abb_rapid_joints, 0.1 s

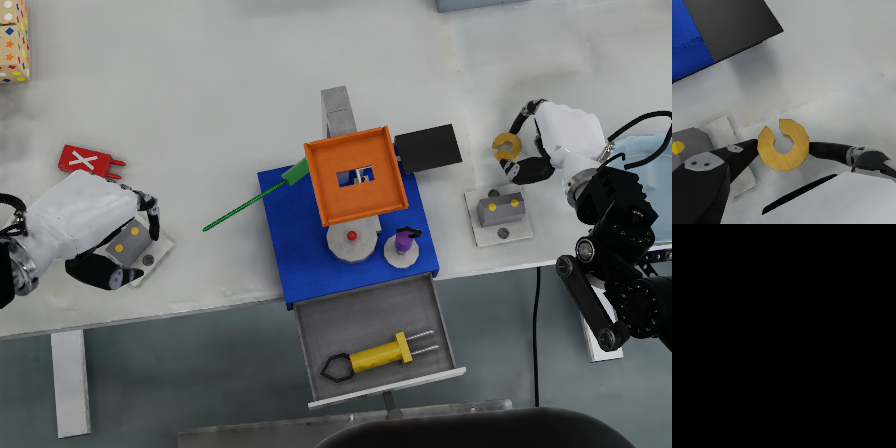R joints 40 -17 29 52 -86 -10 -20, 521 -200 53, 22 60 -77, 95 -32 2, 35, tips -15 117 192, -16 178 201, -26 128 150, -48 134 144, -69 139 137. L joints -76 65 15 -102 78 1 -3, 367 222 192, -26 -59 -77, 91 -41 0, 34, tips 57 128 193, 60 184 201, 60 136 146, 80 139 136, 101 145 128. Camera 95 35 1181, 29 -1 -96, -5 -100 0
T_ROB_R: MoveAbsJ [40.5,-16.6,28.9,52.3,-86.5,-9.5,-19.7], vmax, fine, tool0;
T_ROB_R: g_MoveTo 34.5;
T_ROB_R: Set_thumb [-14.8,116.9,192.5];
T_ROB_R: Set_index [-15.7,177.6,200.9];
T_ROB_R: Set_middle [-26.3,127.7,149.8];
T_ROB_R: Set_ring [-47.8,134.2,143.6];
T_ROB_R: Set_little [-68.8,139.5,137.5];
T_ROB_L: MoveAbsJ [-75.6,65.3,14.9,-101.6,78.4,0.8,-3.2], vmax, fine, tool0;
T_ROB_L: g_MoveTo 34.0;
T_ROB_L: Set_thumb [57.3,127.6,192.7];
T_ROB_L: Set_index [60.1,184.2,201.5];
T_ROB_L: Set_middle [59.8,135.5,146.3];
T_ROB_L: Set_ring [79.8,139.4,136.4];
T_ROB_L: Set_little [100.7,144.7,128.5];

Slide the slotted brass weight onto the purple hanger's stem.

T_ROB_R: MoveAbsJ [39.2,-20.0,28.7,58.7,-86.6,-9.1,-21.4], vmax, fine, tool0;
T_ROB_R: g_MoveTo 17.0;
T_ROB_L: g_MoveTo 37.3;
T_ROB_L: Set_thumb [57.3,127.8,192.7];
T_ROB_L: Set_index [60.1,183.5,201.4];
